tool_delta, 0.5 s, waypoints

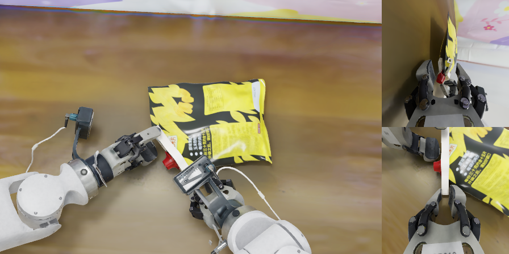R 10 1030 208, -48 63 61, 79 1 62, 16. L -72 1013 293, 76 29 58, 23 -96 18, 52. Camera 1055, 0 96 30, 100 0 0

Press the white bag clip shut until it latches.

R500500500500500500484 L501501505500500500496
